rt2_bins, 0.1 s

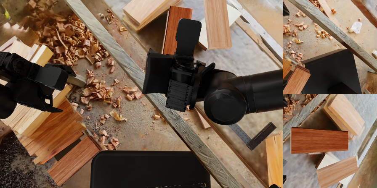R 432 -111 419, 55 -16 -82, -29 -96 0, 104. L 392 212 334, -21 -46 -87, -91 42 0, 105. Camera 191 18 1119, 22 -3 -98, -12 -99 0

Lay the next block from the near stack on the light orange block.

1 128 128 128 128 128 128 1 128 128 128 128 128 128 0
